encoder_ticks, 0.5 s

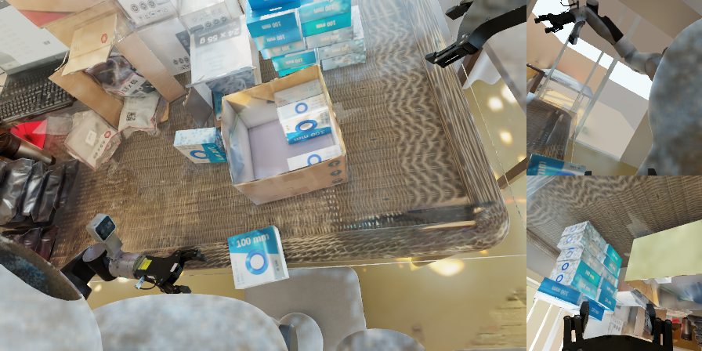R joints 134 82 -116 -85 -142 -29 -74, 470 -397 319, 47 44 -77, -83 51 -22, 69. L joints 30 61 12 -111 -59 -1 -76, 146 108 150, -13 -99 10, -85 16 50, 68. Camera 107 -211 718, 37 25 -89, -2 -96 -28
3569,2979,730,1086,427,1713,1210,69,2387,2744,2185,780,1379,2041,1186,68

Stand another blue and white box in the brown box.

3569,2979,730,1086,427,1713,1210,69,2632,2595,2095,809,1291,1970,1196,69
